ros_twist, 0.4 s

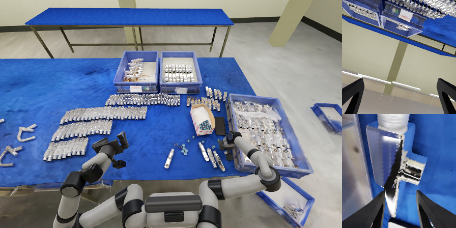R 410 -428 25, 20 -33 -92, 6 94 -33, 39. L 281 254 428, 93 1 -38, -14 94 -32, 89. Camera -69 18 1013, 63 -3 -77, -4 -100 2

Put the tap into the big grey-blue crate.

right_twist: {linear: {x: 0.003, y: -0.005, z: -0.014}, angular: {x: 0.00, y: 0.00, z: 0.00}}
right_gripper: {position: 0.040}
left_twist: {linear: {x: 0.000, y: 0.000, z: 0.000}, angular: {x: 0.00, y: 0.00, z: 0.00}}
left_gripper: {position: 0.089}
